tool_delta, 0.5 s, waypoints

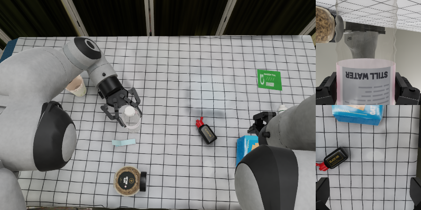R 228 548 81, -2 100 0, -5 0 -100, 85. L -96 749 221, 55 18 -81, 82 4 57, 54. Camera 862, 0 94 34, 100 0 0

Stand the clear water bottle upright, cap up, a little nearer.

L499511494495496503460
